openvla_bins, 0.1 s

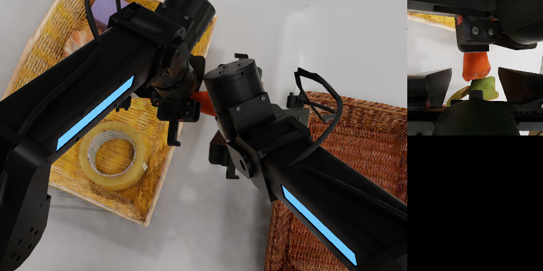R 32 -43 770, -13 -26 96, 9 -96 -25, 71. L -17 -53 792, 20 23 95, -10 97 -21, 28. Camera 897, 0 -26 -96

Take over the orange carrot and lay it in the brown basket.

127 127 130 128 128 128 189 128 128 128 128 128 128 0
